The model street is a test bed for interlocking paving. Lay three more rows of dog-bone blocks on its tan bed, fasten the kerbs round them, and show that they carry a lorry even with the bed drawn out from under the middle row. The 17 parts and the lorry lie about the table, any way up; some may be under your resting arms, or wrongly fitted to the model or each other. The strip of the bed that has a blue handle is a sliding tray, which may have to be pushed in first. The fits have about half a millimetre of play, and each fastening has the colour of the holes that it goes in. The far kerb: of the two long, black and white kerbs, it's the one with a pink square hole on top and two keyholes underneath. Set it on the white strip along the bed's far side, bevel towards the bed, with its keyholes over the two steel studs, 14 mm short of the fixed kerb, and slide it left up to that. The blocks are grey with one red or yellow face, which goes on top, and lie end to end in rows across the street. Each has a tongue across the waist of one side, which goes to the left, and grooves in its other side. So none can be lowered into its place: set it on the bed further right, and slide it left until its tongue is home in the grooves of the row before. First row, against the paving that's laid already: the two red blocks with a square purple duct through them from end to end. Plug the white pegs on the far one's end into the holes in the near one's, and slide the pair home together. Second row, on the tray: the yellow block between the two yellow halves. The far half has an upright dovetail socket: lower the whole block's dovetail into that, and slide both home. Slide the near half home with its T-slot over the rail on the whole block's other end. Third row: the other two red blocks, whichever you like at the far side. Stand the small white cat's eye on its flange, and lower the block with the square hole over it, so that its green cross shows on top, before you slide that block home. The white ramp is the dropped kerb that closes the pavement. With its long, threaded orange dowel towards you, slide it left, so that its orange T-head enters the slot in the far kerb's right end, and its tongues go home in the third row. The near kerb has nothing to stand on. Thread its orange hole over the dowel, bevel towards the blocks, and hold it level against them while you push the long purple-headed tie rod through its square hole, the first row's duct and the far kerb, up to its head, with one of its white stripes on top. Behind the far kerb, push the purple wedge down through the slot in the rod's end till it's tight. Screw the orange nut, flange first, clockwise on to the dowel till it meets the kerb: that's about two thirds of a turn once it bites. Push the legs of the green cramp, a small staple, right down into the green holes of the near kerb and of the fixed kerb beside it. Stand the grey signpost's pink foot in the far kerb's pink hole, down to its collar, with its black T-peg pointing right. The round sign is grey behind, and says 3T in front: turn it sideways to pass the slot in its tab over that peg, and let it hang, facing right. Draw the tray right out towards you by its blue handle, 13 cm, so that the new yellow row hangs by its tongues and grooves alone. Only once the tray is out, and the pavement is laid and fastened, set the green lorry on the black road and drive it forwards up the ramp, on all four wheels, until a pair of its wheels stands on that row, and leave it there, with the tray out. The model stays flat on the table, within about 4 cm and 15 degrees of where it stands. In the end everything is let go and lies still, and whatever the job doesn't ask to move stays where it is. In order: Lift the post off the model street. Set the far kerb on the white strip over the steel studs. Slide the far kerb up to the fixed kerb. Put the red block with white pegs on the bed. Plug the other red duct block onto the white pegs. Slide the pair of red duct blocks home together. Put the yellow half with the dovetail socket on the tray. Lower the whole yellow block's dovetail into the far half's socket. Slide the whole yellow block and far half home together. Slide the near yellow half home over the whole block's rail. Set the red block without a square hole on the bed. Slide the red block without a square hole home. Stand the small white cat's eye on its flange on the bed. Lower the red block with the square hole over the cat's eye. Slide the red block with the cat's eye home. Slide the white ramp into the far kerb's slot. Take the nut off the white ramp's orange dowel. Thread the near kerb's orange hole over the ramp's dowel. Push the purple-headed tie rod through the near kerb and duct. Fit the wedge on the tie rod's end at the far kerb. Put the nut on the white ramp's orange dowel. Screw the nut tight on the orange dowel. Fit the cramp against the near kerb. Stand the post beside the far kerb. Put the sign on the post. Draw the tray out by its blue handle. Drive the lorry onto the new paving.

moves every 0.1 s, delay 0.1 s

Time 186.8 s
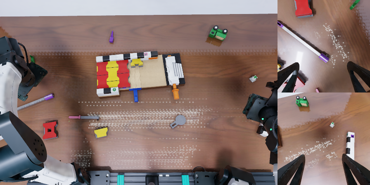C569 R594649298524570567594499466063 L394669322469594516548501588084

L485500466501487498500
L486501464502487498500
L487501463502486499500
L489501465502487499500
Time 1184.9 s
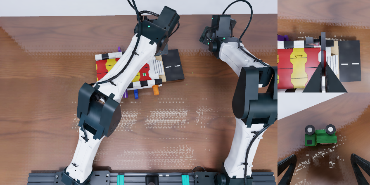C569 R586685383535568564587500452091 L510664357497589546599498510006

L494500500501496502495
L494500500501496502495
L494500500501496502495
L494500500501497502495
L494500500501497502495
L494500500501497503495
L494500499500497503495
L494500500500497502495
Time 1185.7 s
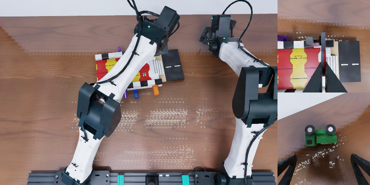C569 R586685383535568564587500452091 L510664358497588547599498511006

L494499500501497502495
L495499500501497502495
L494500500500497502495
R491500503498493501500 L496499500500498502495
R482499506495485502500 L499499500500499501495
R474498508494478503500 L501499501500500500495
R470494513496474503500 L503499501500501499495
R467493512497472504500 L503499501
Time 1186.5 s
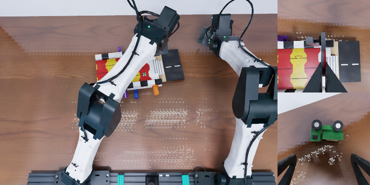C569 R582685383526572564592500462091 L510664358497588547599498511006

R465494510497471504500 L502499501
R464494508497470504500 L502499501
R464492508498470504500 L503499501
R463492506500470504494 L503499501
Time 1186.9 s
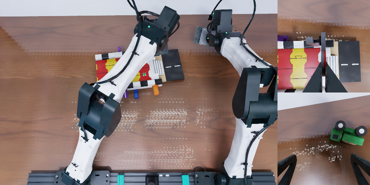C569 R574683385507576565599502486091 L510664358497588547599498511006

R463493505501469505494 L502499501
R463495501501469505488 L502499501
R463493501502469505488 L502499501
R464493500503470506488 L502499501
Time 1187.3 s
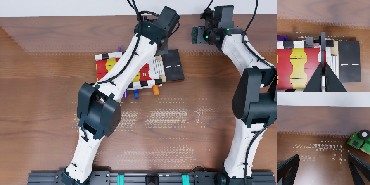C569 R565680386487576564599507513079 L510664358497588547599498511006

R465494499504470506488 L502499501
R465497497505470506488 L502499501
R465498495505470507488 L502499501
R466499494506470507488 L502499501
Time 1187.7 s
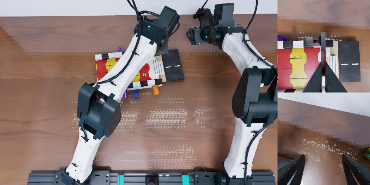C569 R556678385467572560592510538060 L510664357497589546599498511006

R466498494507470508488 L502499501
R465499493507470508488 L502499501
R465499491508470508491
R466499490509470509500
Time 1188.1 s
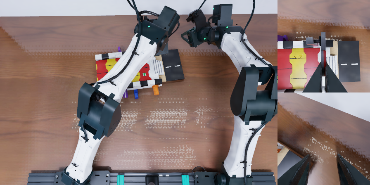C569 R547678383448567553578513561043 L510664358497588546599498511006

R468499489510471510500
R470497488512472511500
R471496486512472512500
R473494486513473513500
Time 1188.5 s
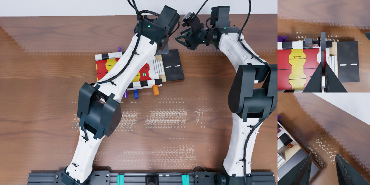C569 R539678380431559543560512579041 L510663358498588547599497511006

R475494485514474513500
R481495489511480510500
R483493489511482511500
R485493490511483511500
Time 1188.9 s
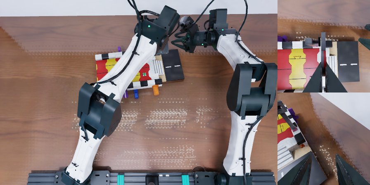C569 R534677377419548533541508591041 L510663358498588547599497511006

R486493489510484511500
R489499491508487509500
R491503494506490507500
R493506495505492506500
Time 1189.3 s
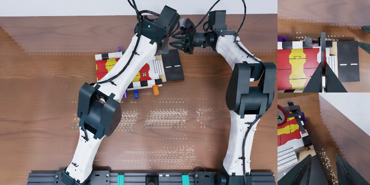C569 R531676375412540527531503595041 L510663358498588547599497510006

R494509496503493505500
R495509495502494505500
R496507496501495504500
R496504497501496504500
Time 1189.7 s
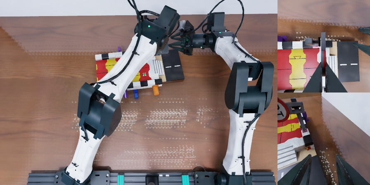C569 R530678375411537525527500596041 L510663358498588547599497510006

R497503497501497504500
R497504497500497504500
R497505495498497503500
R497506494498497503500
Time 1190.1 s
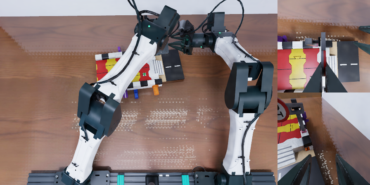C569 R530677375410536526527498596041 L510663358498588547599497510006

R497506494498497503500
R497506495498497503500
R497506495498497503500
R497505495498497503500
R497506495498497503500
R497505495498497503500
R497505495498497503500
R497505495499497503500 L501500499501499501495
R497505495499497503500 L503500499
R497505495499497503500 L503500499503498502495
R497505495499497503500 L501500500503498503495
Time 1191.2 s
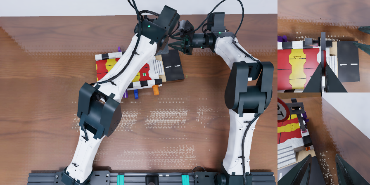C569 R530677375410537525527499596041 L510663358497588547599497510006

R497505495499497503500 L502501500504497504495
R497505495499497503500 L502501499504497504495
R497505495499497503500 L501502499503497503495
R498506495499497503500 L500503499502497502495
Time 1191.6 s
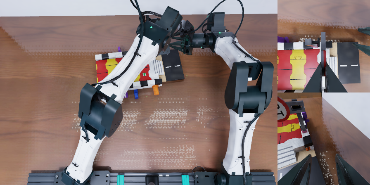C569 R530677375410536525526499597041 L511663358495587549599500511006

R498506496499498502500 L499504500501497501495
R499504498 L500504499
R500502498 L500504499
R500502498 L500504499
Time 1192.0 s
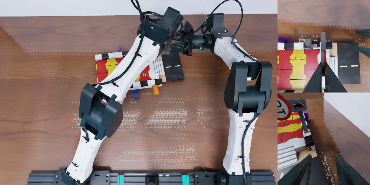C569 R529678374409535523524499597041 L511663358494587550599500511006

R500503498 L500504499
R500503499 L500504499
R500503499 L500504499
R500503499 L500505498
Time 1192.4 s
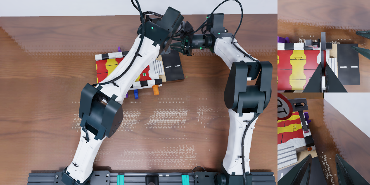C569 R529678374409534523524499597041 L511662358494586550599500513006

R500503499 L499504498
R500503499 L499504499
R500502499 L499503499
L499502499
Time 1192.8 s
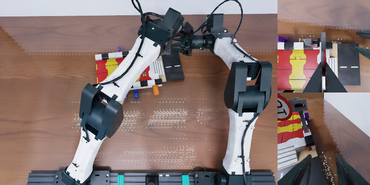C569 R529678374409534523524500597041 L511663358493586550599500513006

L499502499
L500502499
L500502499
L499502499
L499502499
L500502499
L499502499
L499502499
L500502499
L500502499
L500502499
L500502499
L500502499
L500502499
L500502499
L500502499
L499502499
L499502499
L499502499
hold
L500502499
hold
L500502499
L499502499
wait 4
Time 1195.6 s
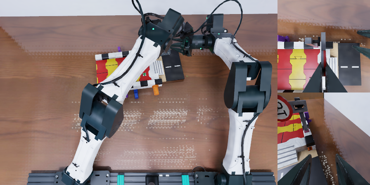C569 R529678374409534523524500597041 L511664358493586550599501513006

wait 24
L501497501
L501495502501500500495
L501497501
L501499500
L500499500
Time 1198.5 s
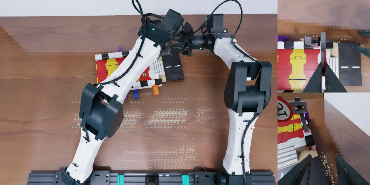C569 R529678374409534523524500597041 L511664358492586550599501514006

hold
L501496500
L501495500
L501495500
L501495500
L501495500
L501495500
L501495500
L501495500
L501495500
L501495500
L501495500
L502492501
L503490502502500499495
L502492501501500499495
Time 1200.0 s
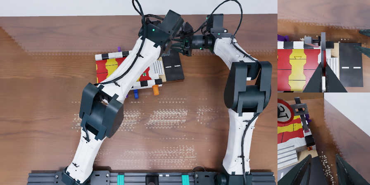C569 R529678374409534523524500597041 L510665358492586550599501514006

L501497500
L501497500
L501497500
L501498499
L501498500
L501498499
L501498499
L501498499
L501498499
L501498499
L501498499
L501498499
L500498499
L500498499
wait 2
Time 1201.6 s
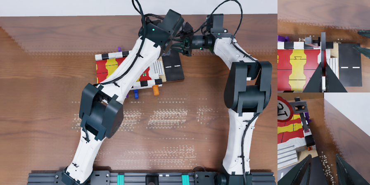C569 R529678374409534523524500597041 L511664358492586550599501514006

hold
hold
hold
hold
L500499501
L500499501500500501495
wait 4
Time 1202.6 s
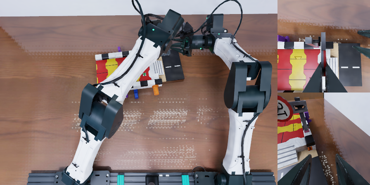C569 R529678374409534523524500597041 L510664358492586550599501514006

L500498503
L500500503
L500503502
L499504501
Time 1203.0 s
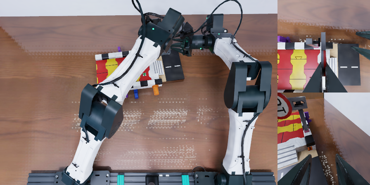C569 R529678374409534523524500597041 L511662358492586551599501514006

L499504501
L499504501
L499505501
L499504501
L499504501
L499504501
L500504501
L500505501
L500504501
L500505501
L500505501
L500505501
L500505501
L500505501
L500505501
L500505501
L500505501
L500505501
L500506500
L499506500
L499506500
L499507500
L500507500
L499506500
L499507500
L499507500
L500507500
L499507500
L500507500
L499507500
L499507500
L499506500
L500507500
L500507500
L500506500
L500506500
L500507500
L498506500
L497505500499500502495
L496504500
L495504499499499503495
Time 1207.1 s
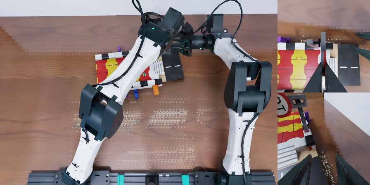C569 R529678374409534523524500597041 L510662358492585551599501514006

L496503500
L497503501
L497504502
L497505501
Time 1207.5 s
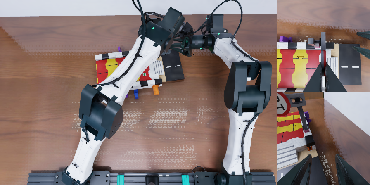C569 R529678374409534523524500597041 L510661358491586551599502514006

L497505501
L497505501
L497505501
L497505501
L498505501
L498505501
L498505501
L498505501
L498505501
L498505501
L498506501
L498506501
L499507500
L499507500
L499508500
L498508500
L498508500
L498508500
